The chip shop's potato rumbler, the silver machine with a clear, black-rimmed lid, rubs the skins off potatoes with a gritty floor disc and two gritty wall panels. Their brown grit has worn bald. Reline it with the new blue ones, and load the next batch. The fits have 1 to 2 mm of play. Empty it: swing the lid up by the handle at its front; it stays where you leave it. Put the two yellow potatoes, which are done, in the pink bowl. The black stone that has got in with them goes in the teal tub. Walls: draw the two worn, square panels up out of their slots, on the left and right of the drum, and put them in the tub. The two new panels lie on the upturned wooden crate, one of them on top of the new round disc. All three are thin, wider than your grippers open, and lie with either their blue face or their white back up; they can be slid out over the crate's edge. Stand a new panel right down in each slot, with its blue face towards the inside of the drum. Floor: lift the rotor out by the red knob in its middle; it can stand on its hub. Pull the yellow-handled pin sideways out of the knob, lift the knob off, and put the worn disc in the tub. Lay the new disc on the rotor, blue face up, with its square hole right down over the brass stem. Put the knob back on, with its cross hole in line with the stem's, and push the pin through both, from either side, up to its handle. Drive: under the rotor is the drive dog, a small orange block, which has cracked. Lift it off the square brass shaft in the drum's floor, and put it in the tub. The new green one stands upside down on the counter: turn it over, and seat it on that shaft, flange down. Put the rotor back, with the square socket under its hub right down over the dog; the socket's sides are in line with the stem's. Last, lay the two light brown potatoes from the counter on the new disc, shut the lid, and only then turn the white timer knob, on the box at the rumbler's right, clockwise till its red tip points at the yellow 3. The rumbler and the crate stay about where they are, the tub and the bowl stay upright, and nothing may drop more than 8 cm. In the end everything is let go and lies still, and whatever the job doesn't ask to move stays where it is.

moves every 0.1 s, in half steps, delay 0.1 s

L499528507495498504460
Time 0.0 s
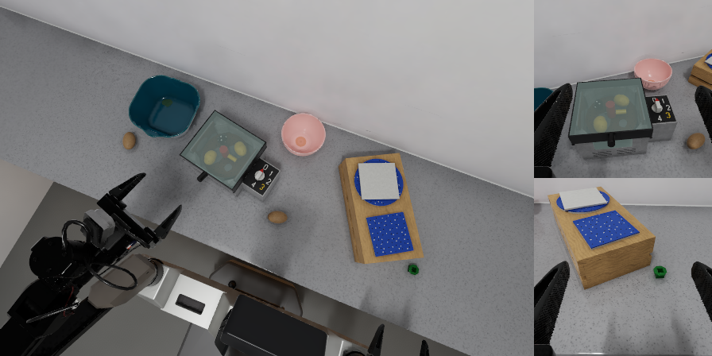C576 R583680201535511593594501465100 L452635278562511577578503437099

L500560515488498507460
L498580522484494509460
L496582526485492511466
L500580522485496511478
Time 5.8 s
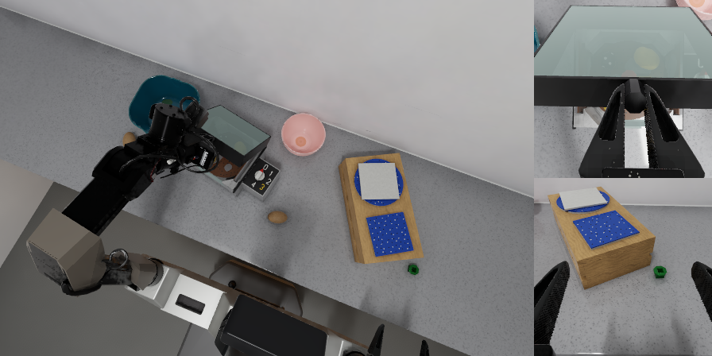C576 R583680201535511593594501465100 L470661321537574556583500445016

L545472566517500489490
L545478566517500489490
L546484570519500488490
L546488568518500490490
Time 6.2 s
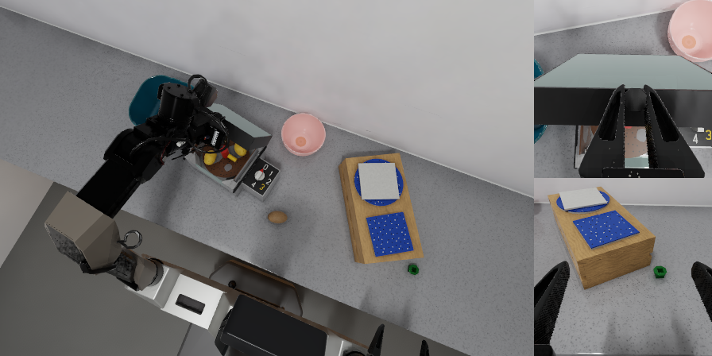C576 R583680201535511593594501465100 L477656332542565564583500445016

L545496566516500491490
L549502571517500489490
L545506566515500489490
L542512558512500493490
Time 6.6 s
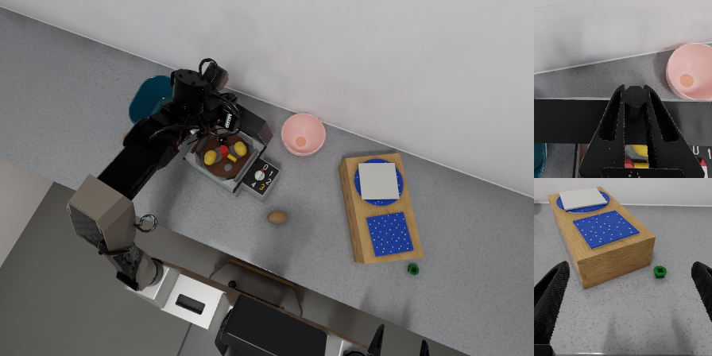C576 R583680201535511593594501465100 L485654343546554570583500445016

L537516552510500494490
L533518547510502494490
L527518539507500495490
L518516527506500498490
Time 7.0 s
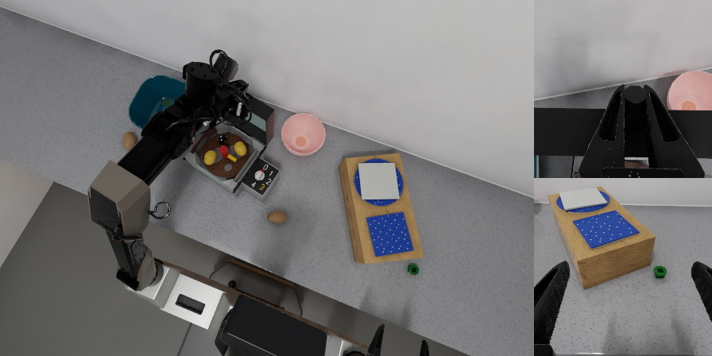C576 R583680201535511593594501465100 L490655351549547574583500445016

L518516523
L515514520504500498490
L514516518
L513514516502500499490
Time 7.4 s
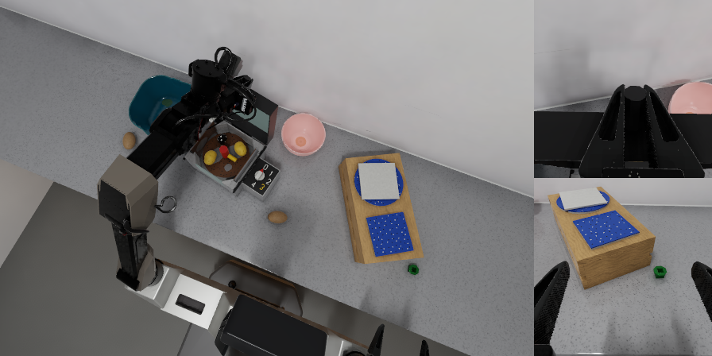C576 R583680201535511593594501465100 L493656355550544575583500445016

L513516516502500499490
L513516516
L512516514502500499490
L508514510500500500516
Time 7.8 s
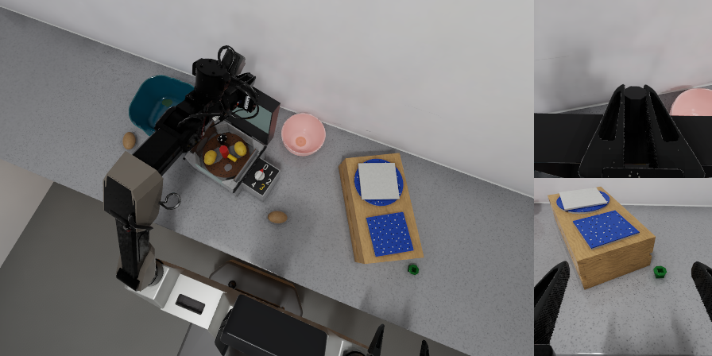C576 R583680201535511593594501465100 L494657357550542576583500445016

L507510506500500500516
L503508503500500500513
hold
hold
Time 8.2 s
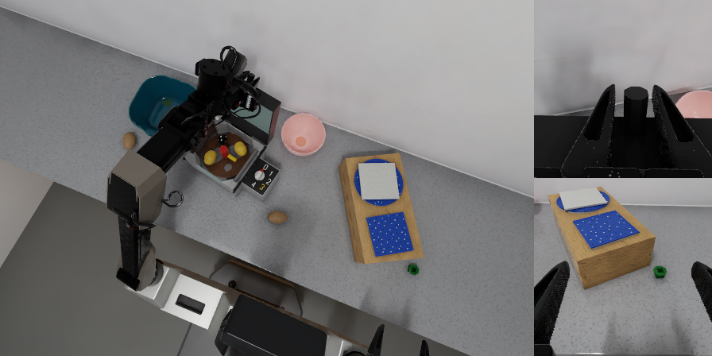C576 R583680201535511593594501465100 L495658358550542576583500445031

hold
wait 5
L486488478
L470476454
L473472461
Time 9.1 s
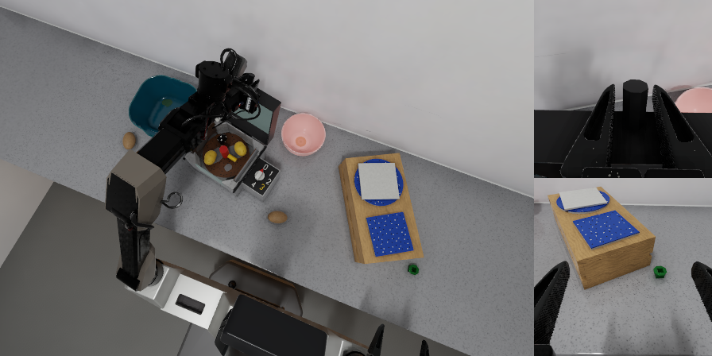C576 R583680201535511593594501465100 L493660355550544575583500445031

L470466454501504502500
L464476444498508505500
L470486454498506505500
L469502457495508509531
